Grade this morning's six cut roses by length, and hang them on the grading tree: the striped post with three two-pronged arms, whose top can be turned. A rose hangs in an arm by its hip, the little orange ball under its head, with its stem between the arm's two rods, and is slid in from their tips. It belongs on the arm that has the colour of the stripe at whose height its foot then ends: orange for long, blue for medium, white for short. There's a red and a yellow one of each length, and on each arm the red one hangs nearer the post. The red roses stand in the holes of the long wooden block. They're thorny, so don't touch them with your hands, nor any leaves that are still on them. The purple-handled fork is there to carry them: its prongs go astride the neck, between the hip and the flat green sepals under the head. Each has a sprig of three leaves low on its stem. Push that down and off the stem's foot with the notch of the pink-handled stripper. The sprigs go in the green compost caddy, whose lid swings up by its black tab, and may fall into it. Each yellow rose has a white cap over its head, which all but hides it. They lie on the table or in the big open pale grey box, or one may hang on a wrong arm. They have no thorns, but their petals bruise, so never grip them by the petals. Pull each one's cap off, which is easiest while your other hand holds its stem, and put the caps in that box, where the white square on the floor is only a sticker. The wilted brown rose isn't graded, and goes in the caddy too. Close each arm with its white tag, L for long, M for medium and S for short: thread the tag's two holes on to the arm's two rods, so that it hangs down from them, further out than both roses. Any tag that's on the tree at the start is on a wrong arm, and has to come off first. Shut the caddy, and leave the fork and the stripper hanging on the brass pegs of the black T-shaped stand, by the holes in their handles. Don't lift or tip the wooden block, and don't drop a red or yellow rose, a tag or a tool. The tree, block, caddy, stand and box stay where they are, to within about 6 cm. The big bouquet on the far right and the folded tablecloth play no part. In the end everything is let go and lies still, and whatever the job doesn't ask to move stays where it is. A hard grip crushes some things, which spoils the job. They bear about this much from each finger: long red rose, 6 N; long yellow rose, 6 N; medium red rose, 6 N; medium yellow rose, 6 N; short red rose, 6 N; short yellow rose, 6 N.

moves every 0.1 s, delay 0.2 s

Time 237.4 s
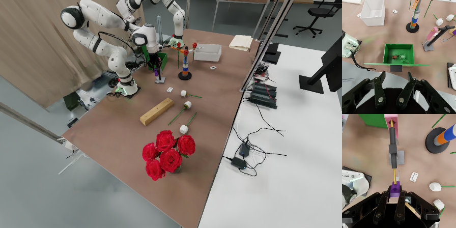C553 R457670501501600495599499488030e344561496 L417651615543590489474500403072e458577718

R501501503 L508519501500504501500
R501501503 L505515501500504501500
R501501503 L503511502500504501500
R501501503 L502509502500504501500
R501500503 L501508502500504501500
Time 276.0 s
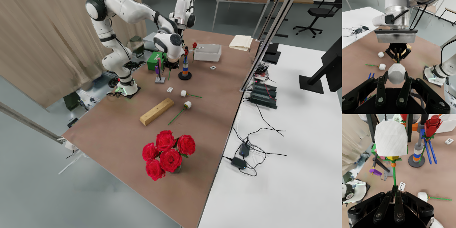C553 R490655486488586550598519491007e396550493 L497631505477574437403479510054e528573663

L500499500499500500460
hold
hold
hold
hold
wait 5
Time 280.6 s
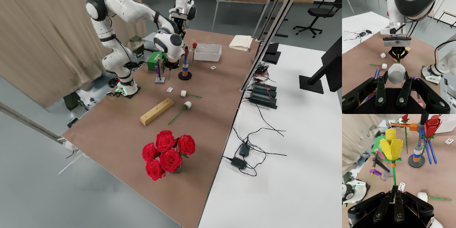C553 R490655486488586550598519491007e396550493 L500618514478573435403479510054e529564674

L501503501
L501502500
hold
hold
hold
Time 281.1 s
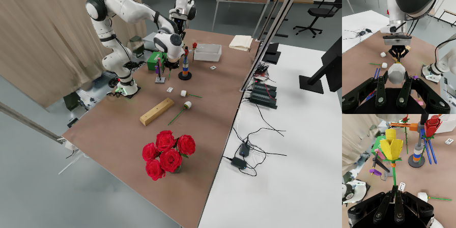C553 R490655486488586550598519491007e396550493 L500619515478574436403479510054e529564674

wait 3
L500500498
L500500498
L500500498
L499500498
L499500498
L499500498
L499500498
L500500498
L500500498
L500500498
L499500498
L499500498
R504502500503500499495 L502499502501498501490
R508504499505500498495 L505498506503496503490
R520510499512501495495 L514495519506490506490
R532515499519502493495 L522491531509485509490
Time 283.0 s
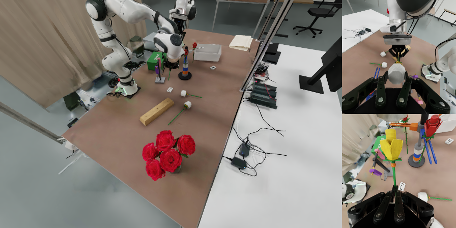C553 R490655486488586550598520491007e397550492 L500620515477574437403479510054e529564674

R550522499528503489495 L535489551513477513490
R563527497534504487495 L544490568517472515490
R567530496535505486495 L551495581519468515490
R566530495535505487495 L556499589520465514490
R557525498532504488495 L557505591519463513490
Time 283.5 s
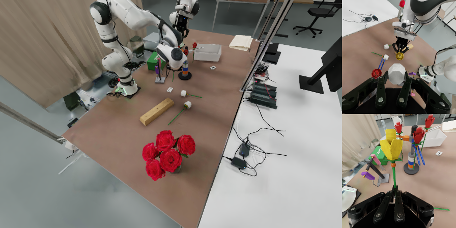C553 R500660487497572569599512491007e406553483 L510617526476579444408463488054e529559682

R548517501529504489495 L557509591519463512490
R537508504523503490495 L558514590518462511490
R528501506518503491495 L559517588518461510490
R520496512511502493495 L559521587517461509490
R514494517507501495495 L558523585516460509490
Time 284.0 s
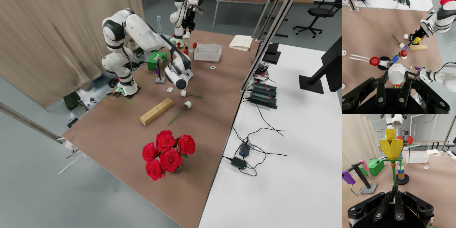C553 R516670487509544589599504488007e424565463 L530618555481588456430456444054e522551701

R511494522504501496495 L556527583515460508490
R509495524503501497495 L555529582515459507490e478498537
R508498522502501497495 L553534581514459506490e481499533
R506501519501502498495 L552537579514460505490
R505502513501502498495 L550542577515460503490
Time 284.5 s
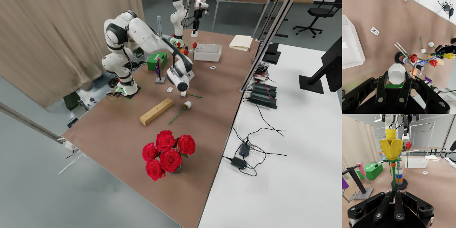C553 R520669492510537592599501489007e427567461 L551628583486594469469466411054e514549713

R504502508500503498495 L550545577515461501490
R504502505500503498495 L550548575515461499490
R504502504500503498495 L551551573515462498490
R504501504500503498495 L550554570513462497490
R504501504500503498495 L550556566512463496490
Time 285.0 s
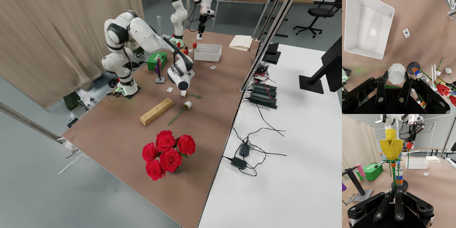C553 R520669495509536593599501490007e427567462 L568646608488598481515483403054e512549717

R504501504500503498495 L547558561511465495490
R504501504500503498495 L545558557511467494490
R504501504500503498495 L540555547510472494490
R502502504500502498495 L536552540509475495490
R501501503 L530544530507480495490
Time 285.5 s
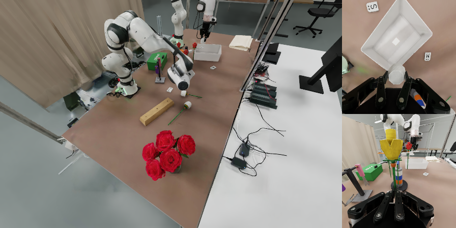C553 R521669495510536593599501488007e427567462 L584666631494600492554497416054e514549716

L525536523505484495490
L520527516504488495490
L516520513504490495490
L512512509503493496490
L510507506502495496490
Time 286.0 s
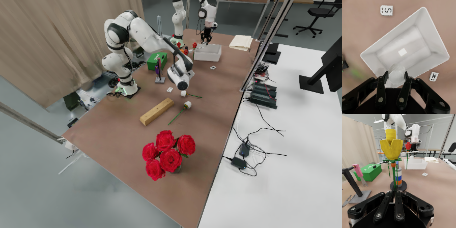C553 R521670496512536593599500487007e428567463 L592680641496600498570501428054e521549712

L509505504502497495490
L508504503502497495490
L508504503502497495490
L508504503502497496490
L508504504502497496490
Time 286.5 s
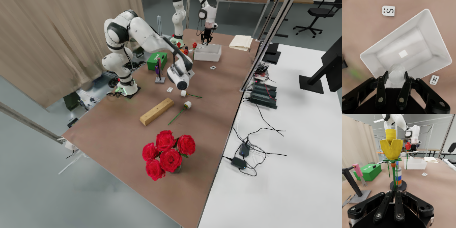C553 R521669496512536592599500487007e427567463 L593682642496600499572502430054e523550711

L508504504501497496490
L508504504501497496490
L508504503501497496490
L508504503502497496490
L508504503502497496490
L508504503502497496490
L508504503502498496490
L508504503502498496490
L506504503501498496490
L506503502501498497490
L505503503501498497490
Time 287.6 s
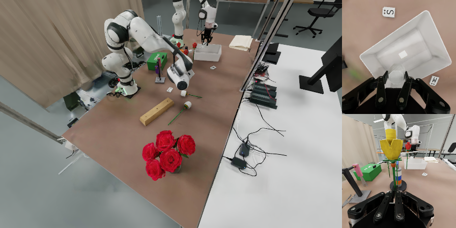C553 R521670496512536592599500487007e427567463 L593682642497600500572502431054e523550711

L505503503501498497490
L505503503501498497490
L505503503501498497490
L505503503501498497490
L505503503501498497490
L504503503501498498490
L502502502
L501501501
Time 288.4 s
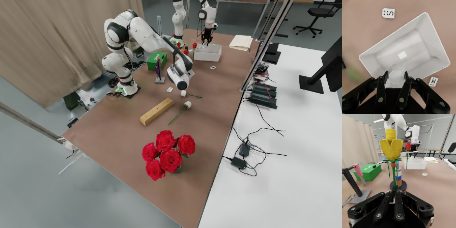C553 R521670496512536592599500487006e427567463 L594682642499600500573501431054e523550711

hold
hold
R500500501 L501507500
R501499503 L500513499
R501499507501501500495 L498524498
R501498510 L497531497
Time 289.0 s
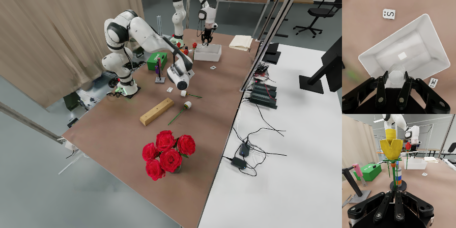C553 R521669496512536592599500487006e427567463 L595683642500600500573500432054e524550710

R501498513501501500495 L497536496
R501498514 L497538496
R501498515 L498538496
R500498516 L498538497
R500498516 L499536498
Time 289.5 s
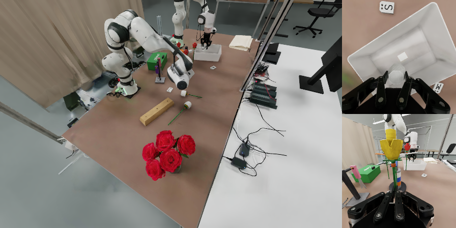C553 R522669499514534593599500486006e428566464 L594694642500600500573500432054e532551706

R499498516 L500535500
R499498514 L501528501
R499498512 L502522501
R499497508 L503516501
R498497505 L503513500
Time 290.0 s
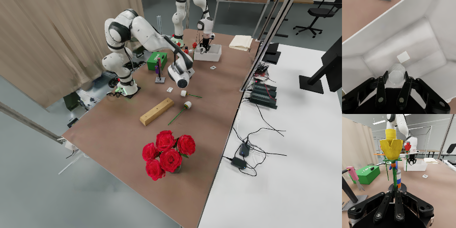C553 R523670504513534593599500486007e428566465 L593708641500600500573500432054e543555701

R498497503 L503510500
R498497502 L503508499
R498497502 L503505499
R498497502 L503503498
R498497502 L503501498500500499514
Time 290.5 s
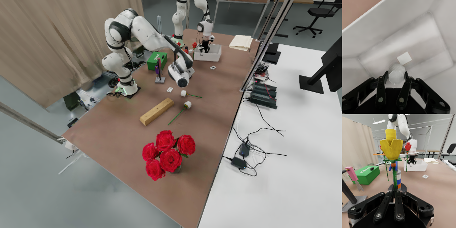C553 R523670505513534593599500486007e428566466 L593712642500600500573501432054e547557699

R498498502 L503500498500500499512
R499499501 L503500498500500500512
L502500498500499500507
L502500498
L502500499
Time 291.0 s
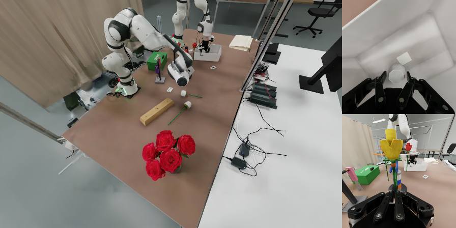C553 R523669506514535593599499486007e427565467 L593713642500600500573500432066e548557699

L502500498
L502500498
L502500498
L502500498
L502500498
L502500498
L501500498
L501500498
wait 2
